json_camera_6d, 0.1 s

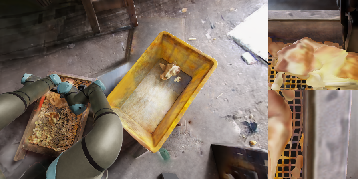R -351 103 981, 13 36 92, 97 15 -20, 60. L -463 26 982, 74 30 60, -21 95 -22, 31. Camera 967, -6 -26 -96
{"right": {"position": [-0.351, 0.103, 0.981], "rotation": [0.214, -0.921, 0.324, 0.968, 0.155, -0.198], "gripper": 0.060}, "left": {"position": [-0.463, 0.026, 0.982], "rotation": [0.640, -0.042, -0.767, -0.207, 0.952, -0.224], "gripper": 0.031}}

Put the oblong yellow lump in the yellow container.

{"right": {"position": [-0.339, 0.092, 0.980], "rotation": [0.214, -0.922, 0.323, 0.968, 0.156, -0.197], "gripper": 0.060}, "left": {"position": [-0.454, 0.030, 0.991], "rotation": [0.639, -0.045, -0.768, -0.206, 0.952, -0.227], "gripper": 0.030}}
